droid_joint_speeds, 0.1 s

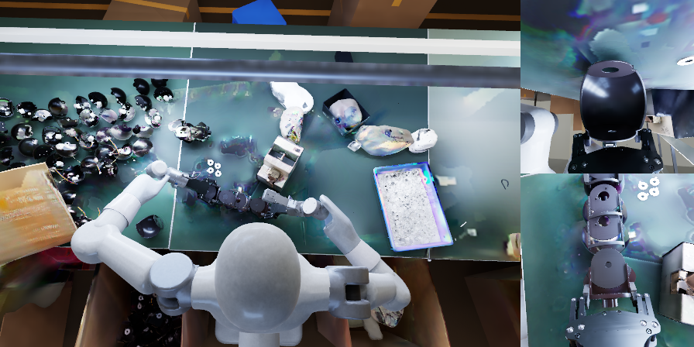R joints 0 41 -35 -119 4 40 44, 281 -19 88, 15 67 -73, 97 -24 -2, 59. L joints -55 59 88 -74 139 22 69, 335 203 93, -20 -78 -59, 97 -22 -4, 59. Camera 62 5 1277, 29 1 -96, 3 -100 0

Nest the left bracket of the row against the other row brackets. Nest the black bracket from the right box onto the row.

[0.02, -0.13, -0.07, 0.06, -0.05, -0.07, -0.10, 0.74, 0.01, -0.02, 0.03, -0.14, 0.02, -0.10, -0.13, 0.75]
